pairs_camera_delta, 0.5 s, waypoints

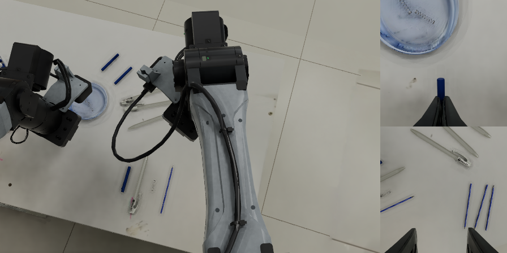R -3 -18 690, -18 20 96, 61 -75 27, 43. L -250 4 785, 13 19 97, 87 45 -20, 4. Camera 812, 0 -32 -95

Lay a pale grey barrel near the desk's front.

R: position x=-50 y=-20 z=+65 rotation rx=-1.8 ry=-3.1 rz=-25.1 grip=-18 | L: position x=-35 y=+38 z=-13 rotation rx=+4.8 ry=-3.7 rz=-8.4 grip=-4
